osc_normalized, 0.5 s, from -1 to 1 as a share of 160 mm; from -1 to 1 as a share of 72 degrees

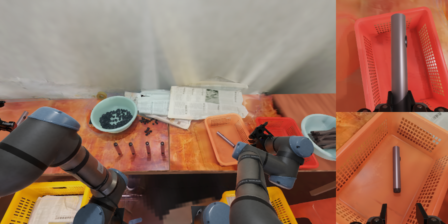R 337 -484 163, 50 16 -85, 61 -77 21, 43. L 400 727 251, 29 0 -96, 1 -100 0, 22. Camera -92 -52 964, 64 -1 -77, -2 -100 0

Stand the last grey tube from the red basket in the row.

[0.245, 0.055, -0.354, 0.002, 0.002, 0.001, 0.02, 0.000, 0.000, 0.000, 0.000, 0.000, 0.000, 0.99]
